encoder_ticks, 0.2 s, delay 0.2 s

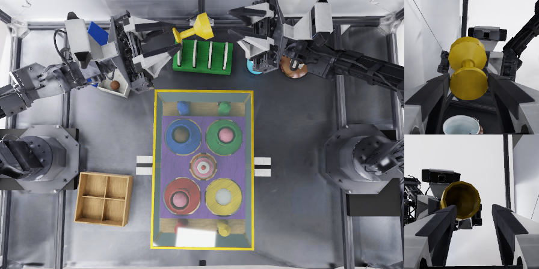R joints -49 13 31 -37 -89 32, 261 -66 351, 1 83 56, 100 -1 -1, 32. L joints 37 -10 38 33 -42 -32, 226 53 362, 29 -94 16, -96 -28 6, 35. Camera -2 -7 865, 9 1 -100, 0 -100 -1
1493,2195,2398,1628,1036,2413,32,2468,1929,2478,2422,1572,1684,35

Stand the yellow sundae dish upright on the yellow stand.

1493,2191,2398,1628,1036,2413,32,2508,2244,2265,2437,1128,1674,24
